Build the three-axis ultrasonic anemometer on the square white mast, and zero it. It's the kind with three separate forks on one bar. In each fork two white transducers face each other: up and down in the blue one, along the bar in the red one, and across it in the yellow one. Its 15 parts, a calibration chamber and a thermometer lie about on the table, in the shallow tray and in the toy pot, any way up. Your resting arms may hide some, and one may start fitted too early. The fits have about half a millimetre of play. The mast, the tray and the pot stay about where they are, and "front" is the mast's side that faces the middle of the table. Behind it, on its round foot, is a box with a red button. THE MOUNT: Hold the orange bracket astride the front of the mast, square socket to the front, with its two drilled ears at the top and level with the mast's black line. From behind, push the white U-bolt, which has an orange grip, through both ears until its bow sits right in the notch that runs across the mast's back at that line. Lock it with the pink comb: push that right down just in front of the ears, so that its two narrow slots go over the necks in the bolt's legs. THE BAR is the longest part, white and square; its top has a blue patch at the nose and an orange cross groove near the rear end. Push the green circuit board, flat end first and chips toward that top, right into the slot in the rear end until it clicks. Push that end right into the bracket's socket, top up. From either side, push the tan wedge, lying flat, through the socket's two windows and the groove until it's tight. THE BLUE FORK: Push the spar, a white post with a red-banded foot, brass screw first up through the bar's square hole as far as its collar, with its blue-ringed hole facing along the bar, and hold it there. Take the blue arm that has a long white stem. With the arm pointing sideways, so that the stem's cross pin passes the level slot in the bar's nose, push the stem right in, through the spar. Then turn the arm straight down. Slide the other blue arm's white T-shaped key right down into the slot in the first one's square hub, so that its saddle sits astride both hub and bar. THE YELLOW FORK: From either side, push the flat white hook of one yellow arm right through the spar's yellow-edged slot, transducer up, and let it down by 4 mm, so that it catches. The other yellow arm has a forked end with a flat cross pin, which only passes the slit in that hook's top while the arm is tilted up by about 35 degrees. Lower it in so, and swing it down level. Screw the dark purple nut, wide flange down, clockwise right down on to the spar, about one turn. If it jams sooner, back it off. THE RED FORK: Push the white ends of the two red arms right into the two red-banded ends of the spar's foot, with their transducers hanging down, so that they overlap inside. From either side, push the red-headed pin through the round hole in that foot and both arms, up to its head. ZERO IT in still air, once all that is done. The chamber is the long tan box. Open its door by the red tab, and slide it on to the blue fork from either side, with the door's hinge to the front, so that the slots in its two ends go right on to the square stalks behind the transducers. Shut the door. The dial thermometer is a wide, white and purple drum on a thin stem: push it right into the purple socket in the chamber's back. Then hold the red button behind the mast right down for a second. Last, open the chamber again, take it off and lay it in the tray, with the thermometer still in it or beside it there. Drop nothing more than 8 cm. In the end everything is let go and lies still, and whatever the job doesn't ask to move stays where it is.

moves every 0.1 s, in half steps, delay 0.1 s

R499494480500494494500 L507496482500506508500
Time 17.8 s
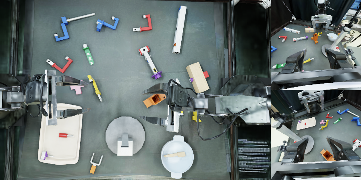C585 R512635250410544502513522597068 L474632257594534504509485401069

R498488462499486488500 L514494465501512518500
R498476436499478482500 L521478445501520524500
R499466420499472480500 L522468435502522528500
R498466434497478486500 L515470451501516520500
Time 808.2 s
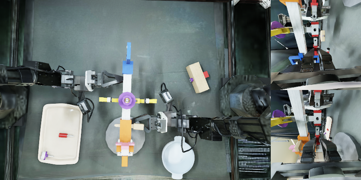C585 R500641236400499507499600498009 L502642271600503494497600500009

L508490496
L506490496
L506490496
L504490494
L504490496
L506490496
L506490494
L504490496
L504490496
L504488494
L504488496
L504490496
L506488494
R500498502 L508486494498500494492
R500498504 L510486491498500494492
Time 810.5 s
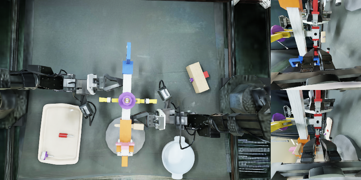C585 R499641238400498506498600500009 L503642268600502494498600499009

R505500510 L500488492
R504498506 L498490496
R506498502 L498490492
R506498502 L498490492
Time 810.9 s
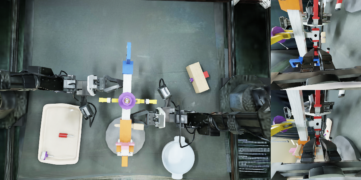C585 R499641239400499506498600500009 L503641268600502495498600499009

R504498502 L500490494
R504500502 L500490494
R504498502 L500490494
R504498502 L498490492
R504500502 L498490492
R506498502 L498490494
R504498500 L500490494
R506498502 L500488494
R506498502 L500490494
R508498502 L496490492
R510500503498498500492 L492488492502502494492
R510500505 L493490490
R508498508 L495490490
R506500508 L497494486
R505498510 L499494486
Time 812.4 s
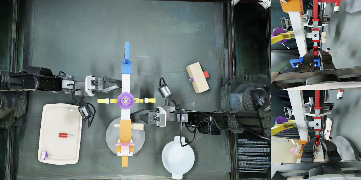C585 R500641240400498505498600500009 L502641267600501495499600500009

R507500510 L499492486
R506500506 L499492490
R506498502 L500492492
R506500500 L500494492
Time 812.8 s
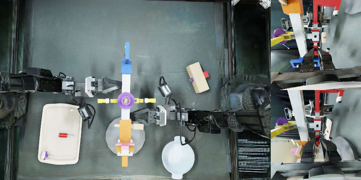C585 R500641241400498505498600500009 L502641266600501495499600500009

R506500500 L500492492
R506500502 L500494492
R504500502 L500492492
R506500502 L500492492
L502492492
L500494496
L500494498
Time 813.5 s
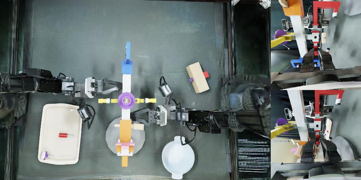C585 R500641241400498505498600499009 L502641266600501494499600500009

L500494498
L500494498
L500494500
L500496500
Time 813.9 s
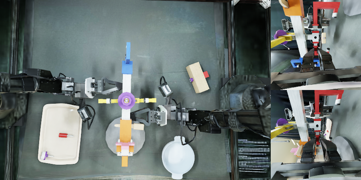C585 R500641241400498505498600499009 L502641266600500494500600500009

L500492500
L500496500
L500494502
L500494500
L500494500
L500494500
R500500504500498498492 L500496494500498500492
R500502508 L500496492500494498492
R499502512 L499496488
R497502514 L499496484
R497502516 L499496484
